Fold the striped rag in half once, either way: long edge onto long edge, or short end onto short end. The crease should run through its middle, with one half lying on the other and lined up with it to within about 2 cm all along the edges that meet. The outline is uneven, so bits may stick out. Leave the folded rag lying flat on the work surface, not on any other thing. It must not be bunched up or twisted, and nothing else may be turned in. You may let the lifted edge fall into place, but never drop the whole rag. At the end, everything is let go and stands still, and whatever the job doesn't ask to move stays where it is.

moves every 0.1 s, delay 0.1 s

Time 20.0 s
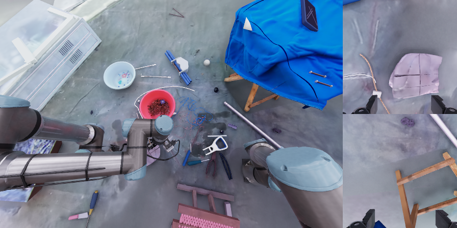C573 R696614305502587549400499506088 L472681258475595480425468442079

L492483498503500496500
L495492499
L497496499
L498498500
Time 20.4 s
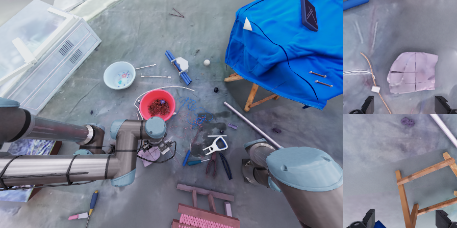C573 R696614305502587549400499506088 L470674258480597484424475440087

hold
hold
hold
hold
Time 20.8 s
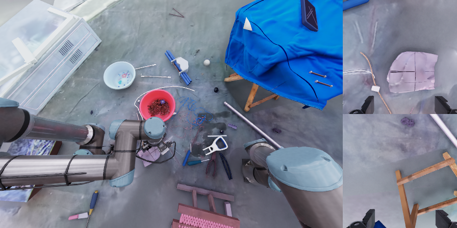C573 R696614305502587549400499506088 L469674258481597485424475440087

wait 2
L500503498500500500460
L500505497500500500460
L499512494499500501460
L498518491
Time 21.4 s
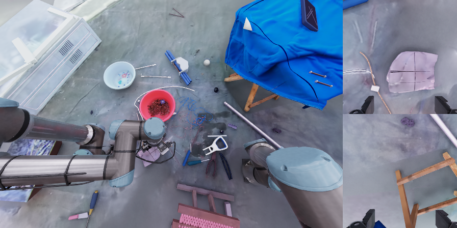C573 R696614305502587549400499506088 L469674257480597485424475440081

L497528487498500502460
L496536485498500503460
L496543484498500503460
L496548484498500503460
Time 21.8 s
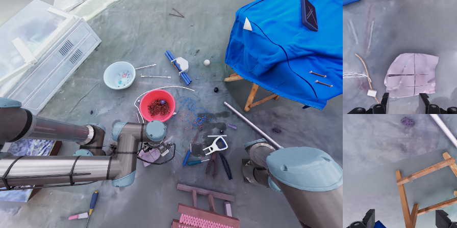C573 R696614305502587549400499506088 L468680255479596484424473441043

L497551487498500502464
L497553489498500502478
L498551492499500501491
L499548495499500501495
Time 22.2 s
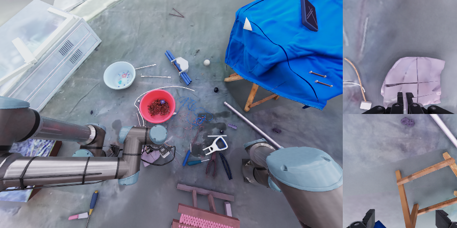C573 R696614305502587549400499506088 L467692252477596482425471441005

L500541497
L500535498
L500527499
L500522499
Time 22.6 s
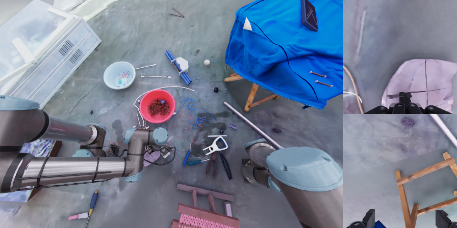C573 R696614305502587549400499506088 L467701251476595482425470441002

L500516499
L500513499
L500509499
L501506499
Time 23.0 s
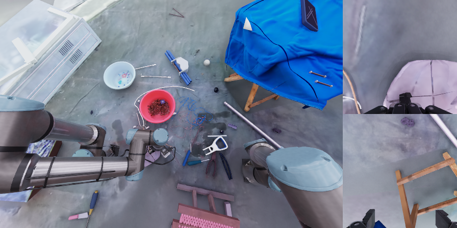C573 R696614305502587549400499506088 L467707251476595482425470441002

L501504499
L501503500
hold
hold
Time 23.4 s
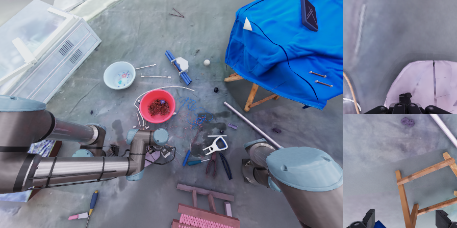C573 R696614305502587549400499506088 L467708251476595482425470441002

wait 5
L501494501
L503488502
L506472505500500499540
L510456508501500499540
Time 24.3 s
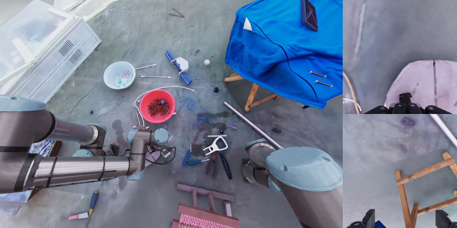C573 R696614305502587549400499506088 L467707251476595482425470441002

L510438511502500498540
L509425514502500497540
L505421515503500497540
L501421515503500496540
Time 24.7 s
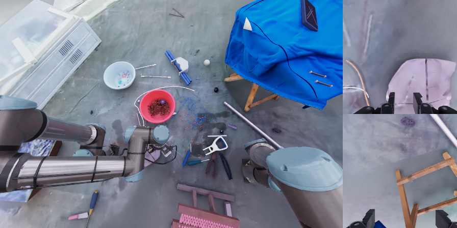C573 R696614305502587549400499506088 L470694253477596482425471441036

L499434513502500497540
L498448510502500497540
L498465507501500498536
L499479504501500499522
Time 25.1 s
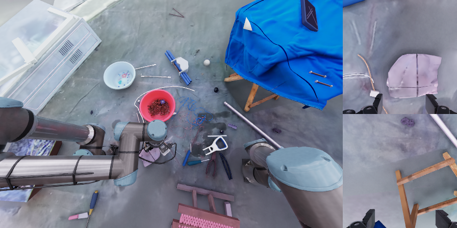C573 R696614305502587549400499506088 L470678256480597484424474440072

L499488502501500499508
L500494501500500500505
L500496501
L500498501
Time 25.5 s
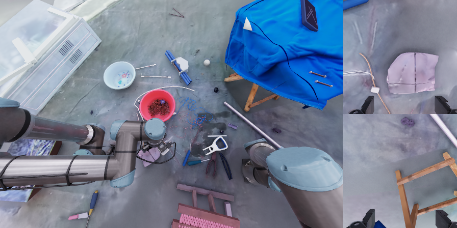C573 R696614305502587549400499506088 L470675257480597485424475440087

L500498501
hold
hold
hold
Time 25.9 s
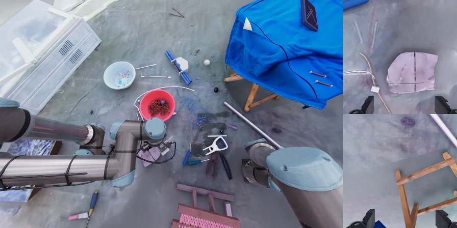C573 R696614305502587549400499506088 L470674257480597484424475440087

hold
hold
hold
hold
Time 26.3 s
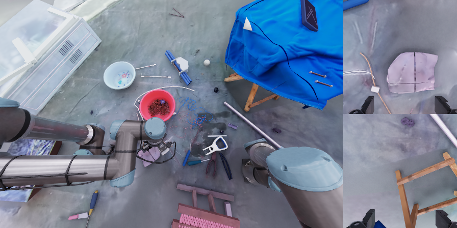C573 R696614305502587549400499506088 L470674257480597484424475440087

hold
hold
hold
hold
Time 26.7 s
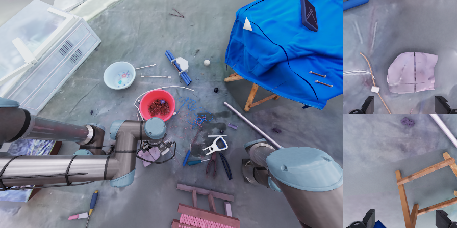C573 R696614305502587549400499506088 L470674257480597484424475440087

hold
hold
hold
hold
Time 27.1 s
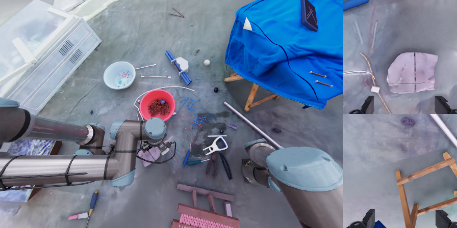C573 R696614305502587549400499506088 L470674257480597484424475440087

done
